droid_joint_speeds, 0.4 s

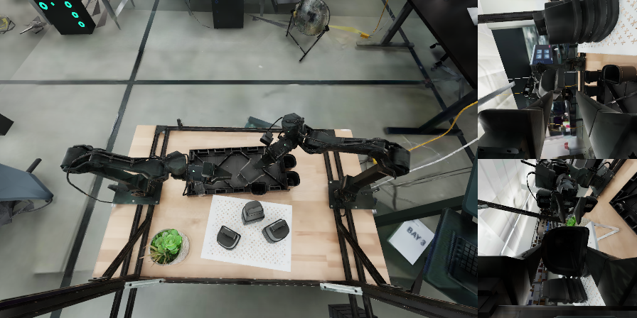R joints -22 86 62 8 -59 63, 19 -37 300, -60 78 -15, 26 2 -97, 62. L joints 2 68 33 29 3 97, -3 64 265, -5 -99 -10, 11 10 -99, 36. Camera -257 21 941, 43 1 -90, 2 -100 0

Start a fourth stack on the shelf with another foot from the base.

[0.01, 0.07, -0.09, 0.56, 0.03, 0.47, 0.42, -0.02, 0.00, -0.11, 0.37, 0.05, 0.24, 0.55]
